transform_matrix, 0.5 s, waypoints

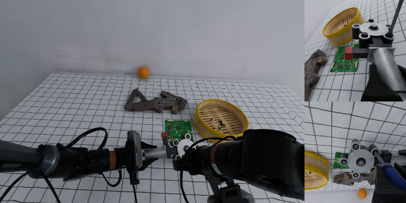R 190 -84 153, 43 19 -88, -22 97 10, 20. L 236 12 91, 34 -86 -38, -87 -14 -47, 29. Camera 23 30 512, 74 -2 -68, 1 -100 4
right matrix: -0.873 -0.220 0.435 0.190 -0.150 0.970 0.191 -0.084 -0.464 0.101 -0.880 0.153; gripper: 0.020
left matrix: -0.345 -0.873 0.345 0.236 -0.496 -0.142 -0.856 0.012 0.796 -0.467 -0.384 0.091; gripper: 0.029

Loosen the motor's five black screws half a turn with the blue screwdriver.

right matrix: -0.881 -0.193 0.432 0.184 -0.122 0.975 0.188 -0.087 -0.458 0.113 -0.882 0.166; gripper: 0.000
left matrix: -0.340 -0.875 0.344 0.237 -0.501 -0.141 -0.854 0.012 0.796 -0.463 -0.391 0.089; gripper: 0.000
